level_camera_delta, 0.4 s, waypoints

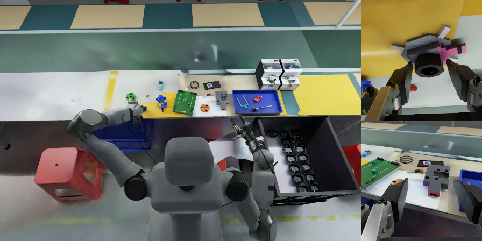R 342 1068 590, -29 23 93, 95 -1 30, 57. L -291 1232 769, -3 79 61, -100 -1 -4, 41. Camera 1257, 0 88 47, 100 0 0

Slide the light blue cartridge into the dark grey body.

R499504508502497484499 L504460482500500500499
